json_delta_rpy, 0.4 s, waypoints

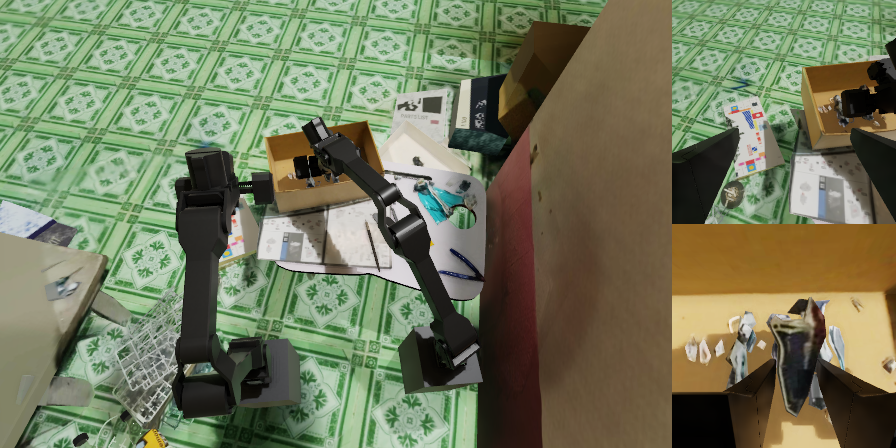R 542 29 57, 50 7 -86, 11 -99 -1, 29. L 353 235 292, 77 2 -64, 0 -100 -2, 86. Camera -119 43 971, 46 -3 -89, -8 -100 -1

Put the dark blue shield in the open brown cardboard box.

{"right": {"position": {"x": 5.3, "y": 0.8, "z": -19.4}, "rotation": {"roll": -0.2, "pitch": 0.3, "yaw": 0.3}, "grip": 0.52}, "left": {"position": {"x": -0.1, "y": 0.0, "z": 0.2}, "rotation": {"roll": 0.0, "pitch": -0.1, "yaw": 0.0}}}
